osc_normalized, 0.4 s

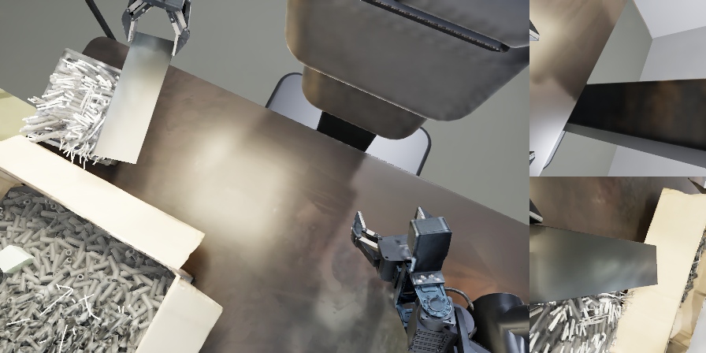R -7 -389 133, 77 3 -64, 21 -95 21, 76. L 92 122 118, -73 -42 -55, -50 87 0, 95. Camera 305 -7 849, -24 -11 -96, -44 90 0

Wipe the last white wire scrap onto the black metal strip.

[0.031, 0.265, -0.096, 0.149, 0.027, 0.102, 0.35, 0.000, 0.000, 0.000, 0.000, 0.000, 0.000, -0.81]
